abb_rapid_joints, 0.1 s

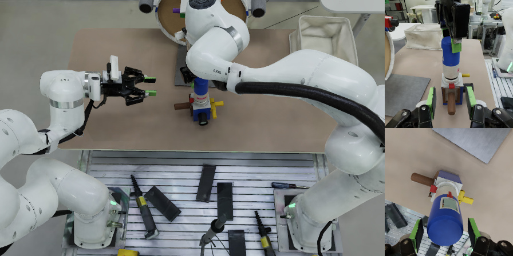R joints 32 -1 17 -105 1 103 21, 363 11 233, -1 0 -100, 47 -88 0, 67. L joints -24 -39 21 -164 -77 119 124, 341 174 228, 14 -96 -23, -99 -14 0, 47. Camera -245 18 1165, 42 2 -91, 2 -100 -1
T_ROB_R: MoveAbsJ [32.1,-0.5,16.9,-105.1,0.6,103.1,21.5], vmax, fine, tool0;
T_ROB_R: g_MoveTo 67.0;
T_ROB_L: MoveAbsJ [-23.8,-39.3,21.1,-164.1,-77.0,118.9,124.2], vmax, fine, tool0;
T_ROB_L: g_MoveTo 46.8;

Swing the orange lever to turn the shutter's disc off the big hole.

T_ROB_R: MoveAbsJ [32.1,-0.6,16.9,-103.8,0.7,101.9,21.5], vmax, fine, tool0;
T_ROB_R: g_MoveTo 67.3;
T_ROB_L: g_MoveTo 46.6;
